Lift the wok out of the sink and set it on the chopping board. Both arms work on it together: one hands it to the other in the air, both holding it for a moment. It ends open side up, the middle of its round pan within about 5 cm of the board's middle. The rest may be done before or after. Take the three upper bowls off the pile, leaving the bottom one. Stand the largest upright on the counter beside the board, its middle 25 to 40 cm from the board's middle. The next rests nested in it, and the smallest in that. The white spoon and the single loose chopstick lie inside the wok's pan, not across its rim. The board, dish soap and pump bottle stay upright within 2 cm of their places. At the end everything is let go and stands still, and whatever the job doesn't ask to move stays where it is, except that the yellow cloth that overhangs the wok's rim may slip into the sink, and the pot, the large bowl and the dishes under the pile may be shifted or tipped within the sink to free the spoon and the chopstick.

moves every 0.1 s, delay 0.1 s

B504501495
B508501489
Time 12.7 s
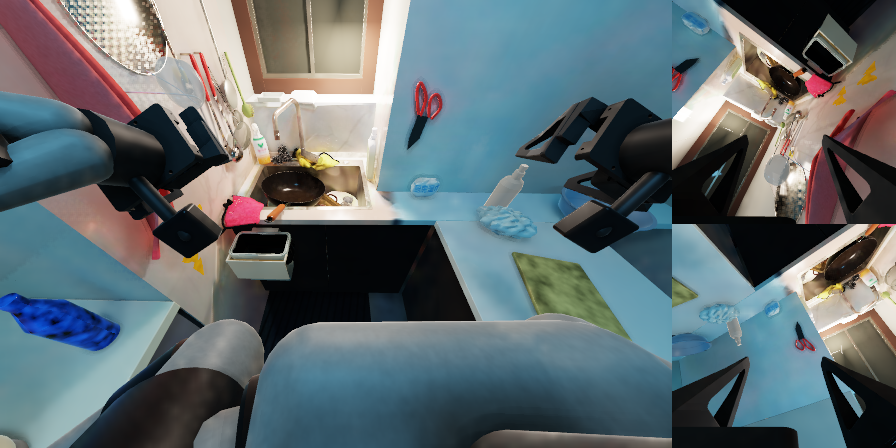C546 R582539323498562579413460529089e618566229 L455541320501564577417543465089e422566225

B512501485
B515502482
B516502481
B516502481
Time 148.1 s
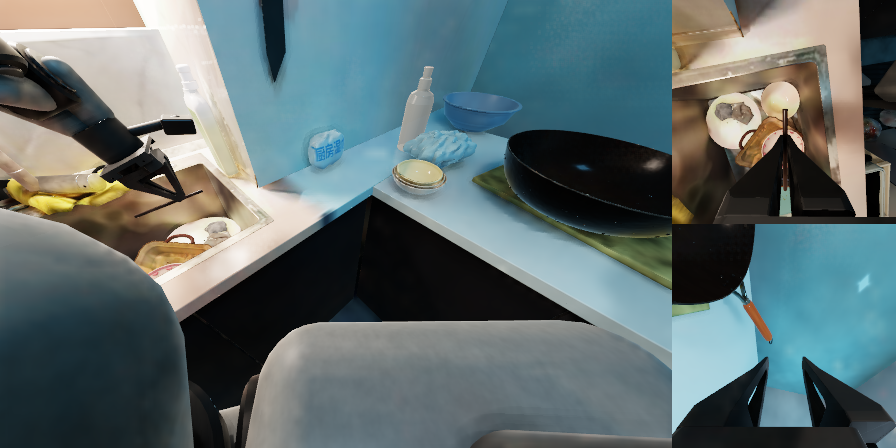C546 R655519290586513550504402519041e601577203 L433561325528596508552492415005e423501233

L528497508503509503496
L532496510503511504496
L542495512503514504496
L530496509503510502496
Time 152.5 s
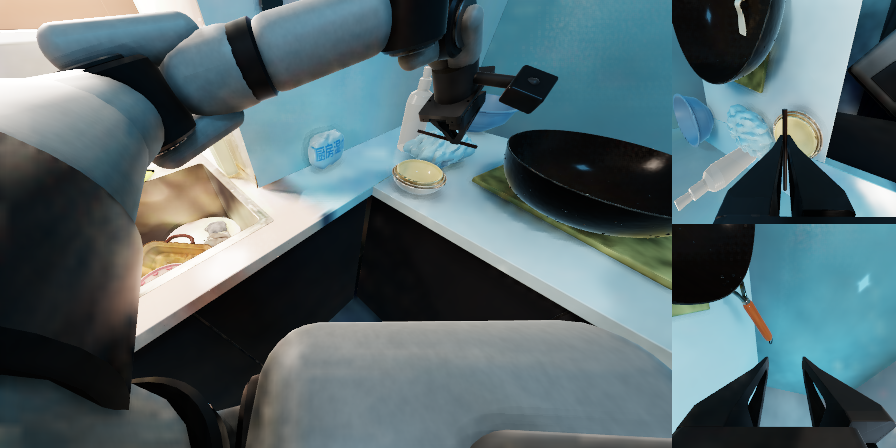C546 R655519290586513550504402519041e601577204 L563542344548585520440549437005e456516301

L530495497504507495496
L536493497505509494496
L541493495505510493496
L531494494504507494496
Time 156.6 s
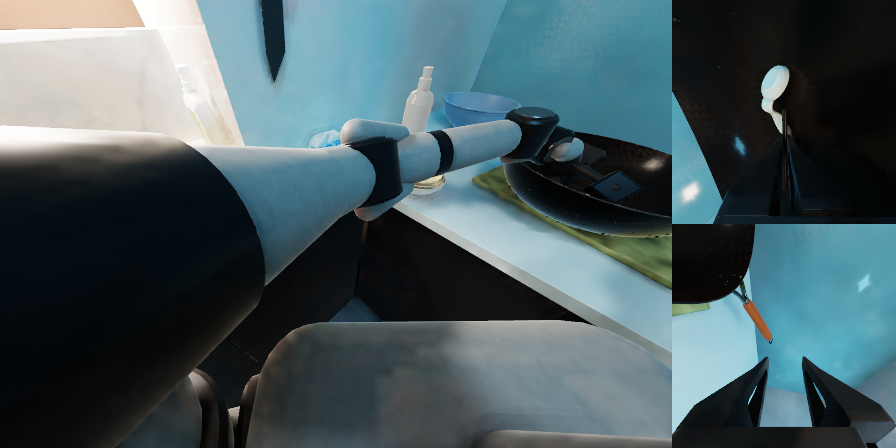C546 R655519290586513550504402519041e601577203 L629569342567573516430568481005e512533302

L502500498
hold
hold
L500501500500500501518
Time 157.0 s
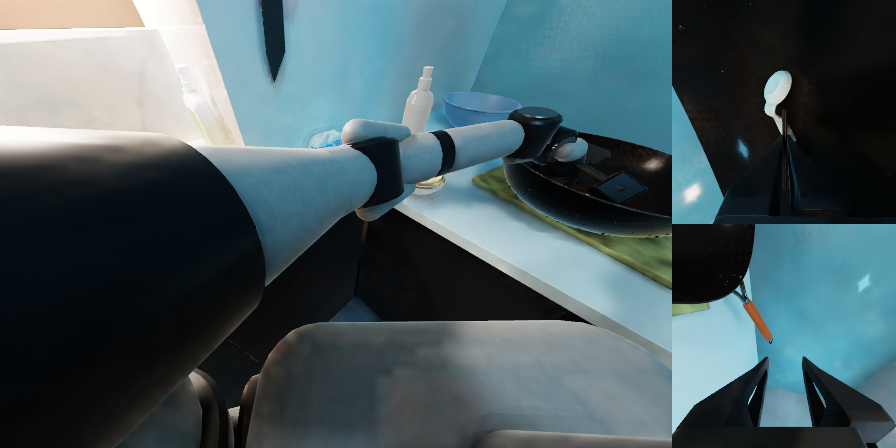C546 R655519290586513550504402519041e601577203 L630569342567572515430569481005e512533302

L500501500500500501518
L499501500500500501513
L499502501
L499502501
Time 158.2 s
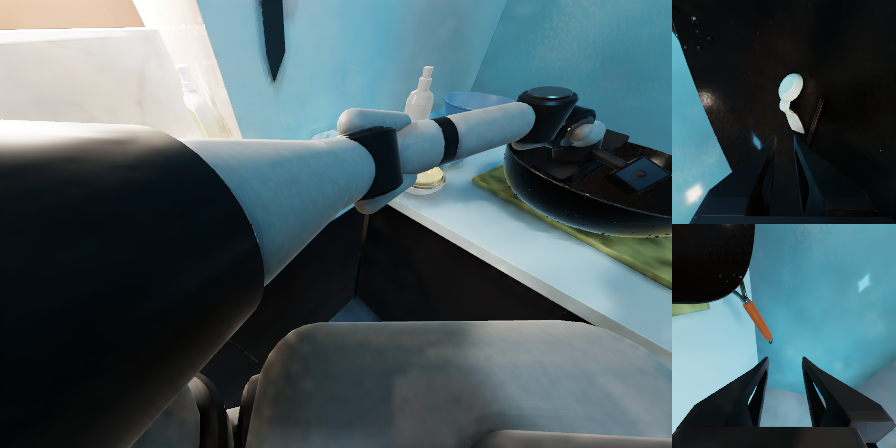C546 R655519290586513550504402519041e601577203 L629560340567573514429568482021e510530303

L487462500
L484460499
L481457498
L478456499
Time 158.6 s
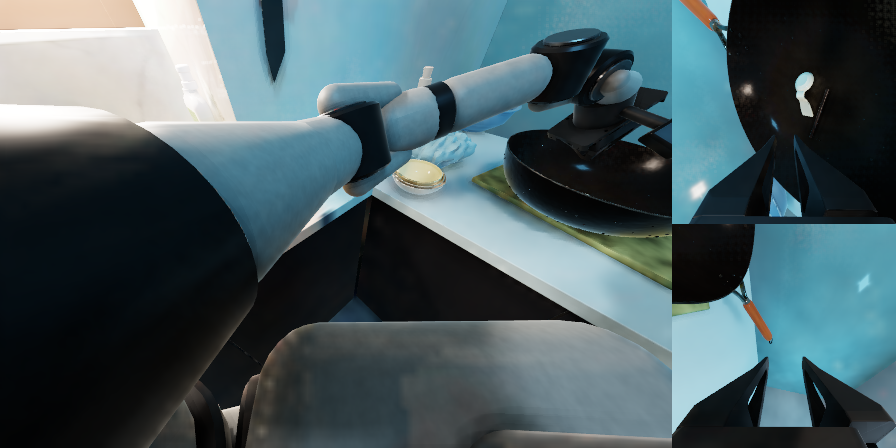C546 R655519290586513550504402519041e601577204 L624544339567573514429568482021e506525304

L477456498
L476456498
L486474499e491498502
L495493501e497504502
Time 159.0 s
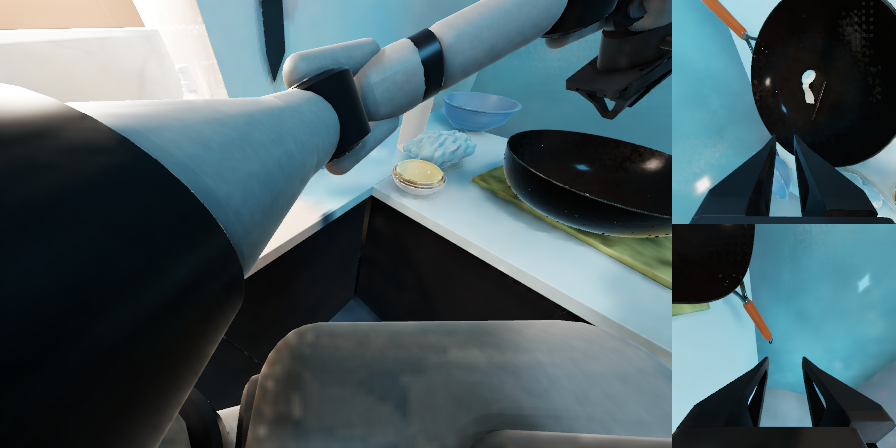C546 R655519290586513550504402519041e601577204 L616525338567573515429569482021e500520305

L499506501
L500503498
L500502498
L500501499
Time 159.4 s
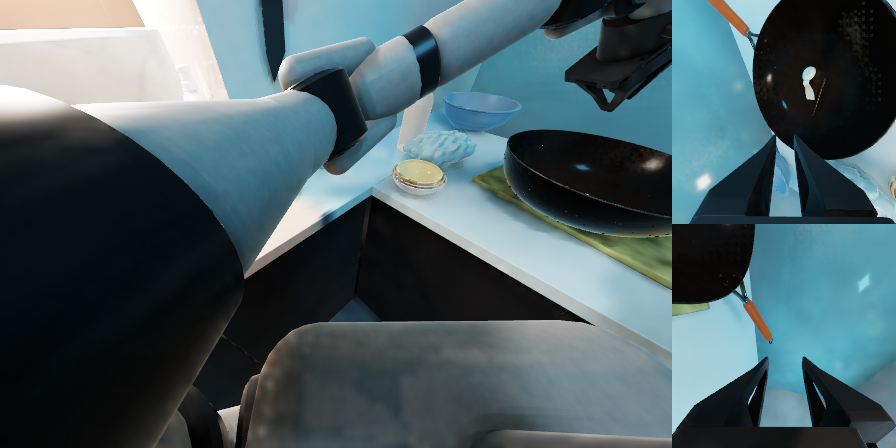C546 R655519290586513550504402519041e601577204 L615525339567573516429568481021e499520305

L500502500
hold
hold
hold
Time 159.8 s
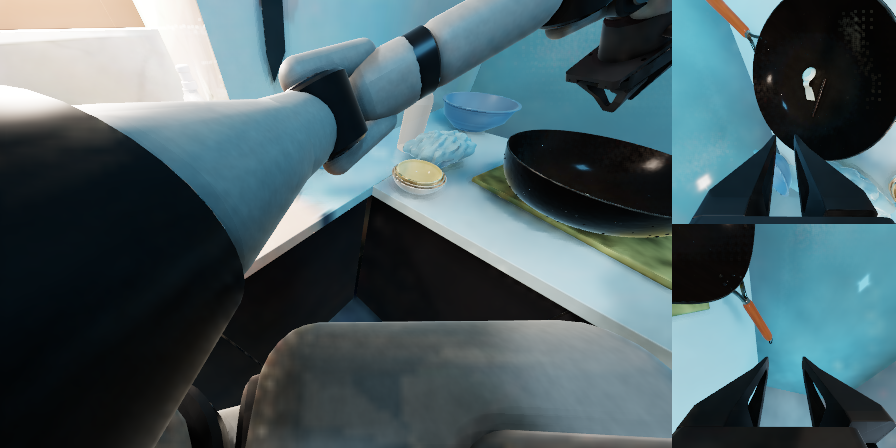C546 R655519290586513550504402519041e601577204 L615525338567573515429568481021e499520305

hold
hold
hold
hold
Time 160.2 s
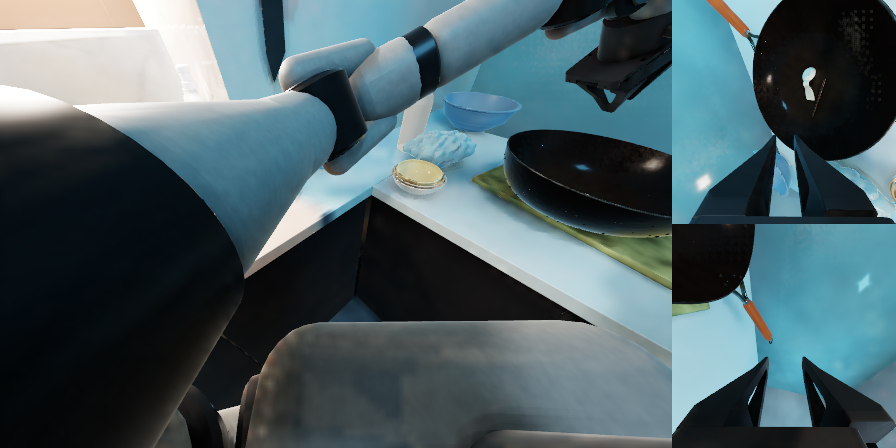C546 R655519290586513550504402519041e601577204 L615525338567573515429568481021e499520305

hold
hold
hold
hold
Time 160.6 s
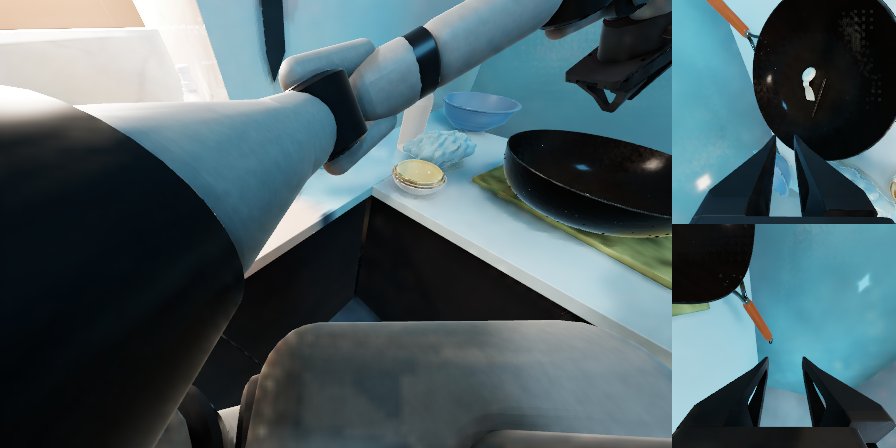C546 R655519290586513550504402519041e601577204 L615525338567573515429568481021e499520305

done
